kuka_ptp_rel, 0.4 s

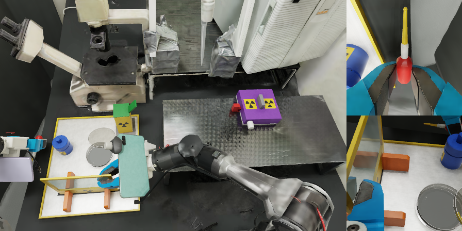R joints 42 88 -57 75 41 34, 218 153 127, 3 81 -58, 100 -4 0, 5. L joints 28 94 -76 -10 60 -5, 412 400 41, 39 -7 -92, 18 98 0, 22. Camera -3 10 856, 50 -12 -86, -14 -99 6

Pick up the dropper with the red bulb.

R: PTP_REL {A1 0.12, A2 0.01, A3 -0.07, A4 -0.04, A5 -0.08, A6 0.13}
R: GRIP(0.0)
L: PTP_REL {A1 0.06, A2 0.04, A3 -0.15, A4 0.00, A5 0.14, A6 0.09}
L: GRIP(19.0)
